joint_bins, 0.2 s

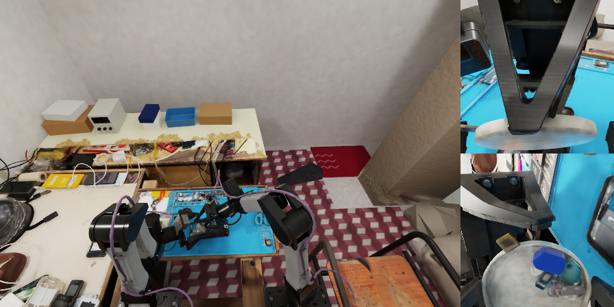R joints 31 112 57 -3 -63 36, 253 79 100, -26 88 -39, 9 -38 -92, 67. L joints -1 109 8 79 66 20, 248 90 95, 35 -92 -15, -93 -36 1, 89. Camera -123 -26 888, 69 -2 -72, -4 -100 -1

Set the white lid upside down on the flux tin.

128 128 128 128 128 128 174 128 127 129 126 128 128 255
